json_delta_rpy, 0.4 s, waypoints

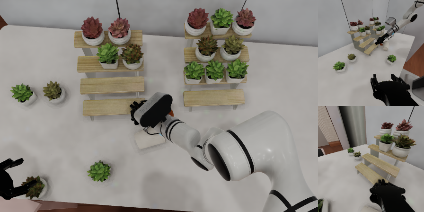R 432 55 56, 55 55 -63, 71 -70 0, 7. L 225 337 116, 44 -56 -71, -79 -62 0, 64. Camera 150 -3 850, 34 -2 -94, -1 -100 2

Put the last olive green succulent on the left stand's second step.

{"right": {"position": {"x": -6.4, "y": -4.6, "z": -7.7}, "rotation": {"roll": -1.0, "pitch": 1.1, "yaw": -0.1}}, "left": {"position": {"x": -61.4, "y": 42.5, "z": -22.9}, "rotation": {"roll": 0.0, "pitch": 0.1, "yaw": -2.4}}}
